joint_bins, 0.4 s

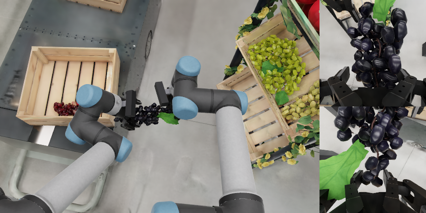R joints -173 -69 92 -101 -81 -109, 535 -11 771, -22 13 -97, 89 44 -14, 39. L joints -199 -83 125 -153 -113 57, 502 113 763, 18 -48 -86, -98 -19 -10, 85. Camera 168 -42 1788, 35 7 -93, 20 -98 0

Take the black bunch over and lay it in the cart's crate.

128 128 128 128 128 128 8 128 128 128 128 128 128 254
